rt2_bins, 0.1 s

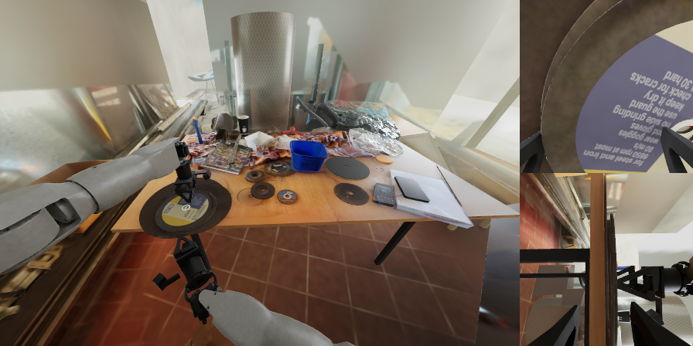R 483 330 1, 80 60 -1, 1 0 100, 40. L 704 375 24, -12 -2 -99, -98 -17 13, 90. Base. Camera 154 58 532, 81 1 -58, 0 -100 -1

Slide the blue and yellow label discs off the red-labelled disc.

0 128 128 128 128 128 128 142 122 127 128 128 128 128 3 128 128 128
